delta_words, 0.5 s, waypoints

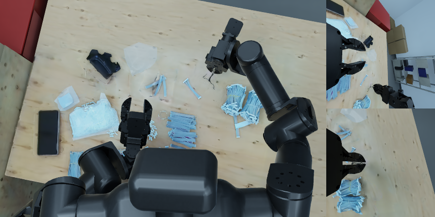R 187 1440 376, 0 100 0, 91 0 -42, 5. L -82 1284 221, 3 60 80, 99 10 -11, 40. Camera 1496, 0 99 16, 100 0 0

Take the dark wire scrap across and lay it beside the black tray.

R left 98 up 63 near 13 tipaway 5 cw 24 tipleft 5 close 5 L right 57 down 23 away 33 tipaway 0 close 5
